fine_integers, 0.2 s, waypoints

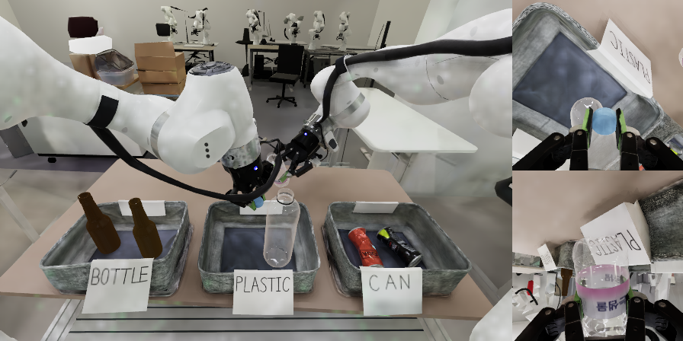R 475 -69 144, -48 65 -60, -74 -66 -13, 44. L 336 -5 161, 21 -23 -95, 65 -70 31, 30. Camera -101 14 560, 82 -3 -57, -1 -100 3
47538,-6908,14386,-22705,9242,10504,4418,33607,-490,16119,26475,10379,1631,2987

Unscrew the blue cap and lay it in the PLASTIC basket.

47535,-6914,14390,-22702,9243,10503,450,30114,1172,11788,27080,11816,-145,2
